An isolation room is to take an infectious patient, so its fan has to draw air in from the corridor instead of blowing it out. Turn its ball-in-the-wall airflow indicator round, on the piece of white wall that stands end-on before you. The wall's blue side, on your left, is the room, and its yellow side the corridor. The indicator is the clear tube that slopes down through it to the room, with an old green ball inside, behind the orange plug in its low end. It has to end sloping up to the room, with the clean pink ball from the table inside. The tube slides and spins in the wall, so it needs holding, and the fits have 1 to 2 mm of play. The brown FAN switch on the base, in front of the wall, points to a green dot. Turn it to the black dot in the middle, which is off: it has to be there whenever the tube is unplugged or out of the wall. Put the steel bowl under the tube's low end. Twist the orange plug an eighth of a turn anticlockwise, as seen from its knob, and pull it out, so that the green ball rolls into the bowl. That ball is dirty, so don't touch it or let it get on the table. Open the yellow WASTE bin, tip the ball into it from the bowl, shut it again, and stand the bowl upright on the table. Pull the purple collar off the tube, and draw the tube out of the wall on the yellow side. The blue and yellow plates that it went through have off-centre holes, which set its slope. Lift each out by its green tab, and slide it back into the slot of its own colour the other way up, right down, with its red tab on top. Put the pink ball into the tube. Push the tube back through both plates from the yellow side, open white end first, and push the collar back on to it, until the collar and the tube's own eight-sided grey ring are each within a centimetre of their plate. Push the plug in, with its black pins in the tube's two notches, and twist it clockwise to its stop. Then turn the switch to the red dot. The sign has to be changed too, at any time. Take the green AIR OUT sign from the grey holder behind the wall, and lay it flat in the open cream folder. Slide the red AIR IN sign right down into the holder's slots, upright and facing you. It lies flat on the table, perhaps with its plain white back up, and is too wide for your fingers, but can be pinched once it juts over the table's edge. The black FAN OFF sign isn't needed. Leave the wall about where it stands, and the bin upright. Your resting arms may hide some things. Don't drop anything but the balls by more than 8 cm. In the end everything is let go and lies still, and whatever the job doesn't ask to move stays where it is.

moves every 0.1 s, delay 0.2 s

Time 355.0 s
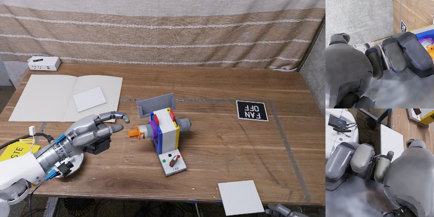C548 R585691310422508562494400505036e584635202 L477620340598485485520549585036e394631223

R497517502498505504500
R495516505499503502500e498502502
R494517504499502502500e500501501
R497515501
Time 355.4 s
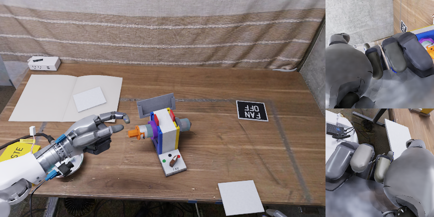C548 R584698311427505568501400508036e581637204 L477620340598485485520549585036e394631223

R498513501499501501500
R498510502
R498508503
R498508502500501501500
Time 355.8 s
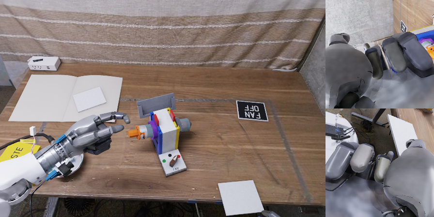C548 R583702311427505568502400509036e580638205 L477620340598485485520549585036e394631223

R497508502
R498508502499502501500e502499499
R498505502e503498499
R500503499
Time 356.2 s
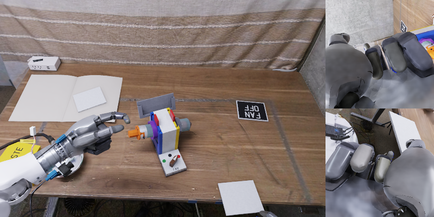C548 R583705312428504570503400509036e580638205 L477620340598485485520549585036e394631223

R500502499
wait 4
R494501506
R490502511
R487500514501499500500
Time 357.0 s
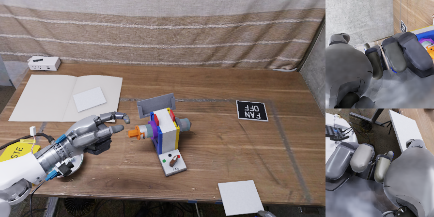C548 R582706312428505570503401510036e580638205 L477620340598485485520549585035e394631223

R489499511
R491499509
R492500508
R493499508e502500501
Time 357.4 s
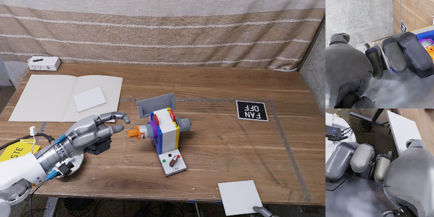C548 R579706316428505569502401510036e580640207 L477620340598485485520549585035e394631223

R493499507e504499500
R494500505
R495501504
R495499504
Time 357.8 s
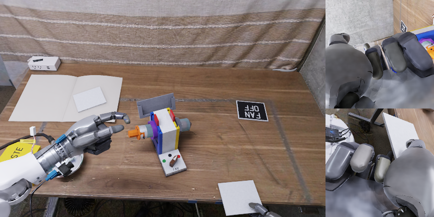C548 R576706318428505569502401510036e580640208 L477620340598485485520549585035e394631223

R497499503500500500463
R498499502500500500463
R498499501501500500490e503498498
Re503498498
